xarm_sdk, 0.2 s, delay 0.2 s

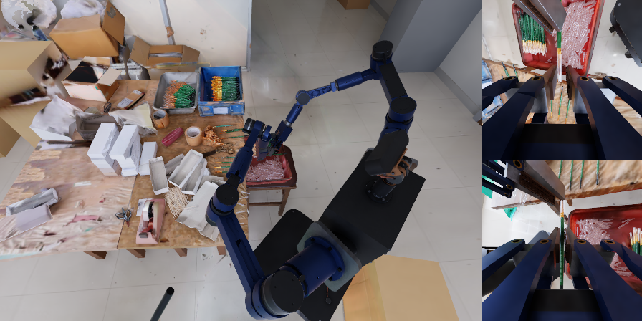R 442 -169 85, 7 59 -80, 72 -59 -37, 6. L 473 -105 90, 28 -24 -93, -71 60 -37, 13. Camera 23 523 1077, 41 -44 -80, -74 -67 -1
right.set_servo_cartesian([441.6, -168.6, 85.3, -155.5, -27.8, 38.4])
right.set_gripper_position(66)
left.set_servo_cartesian([473.4, -105.3, 90.3, -158.5, -0.4, -130.4])
left.set_gripper_position(150)

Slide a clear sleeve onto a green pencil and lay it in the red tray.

right.set_servo_cartesian([444.3, -169.3, 84.5, -155.7, -27.8, 38.4])
right.set_gripper_position(28)
left.set_servo_cartesian([474.2, -102.9, 95.4, -158.3, -0.3, -130.2])
left.set_gripper_position(166)
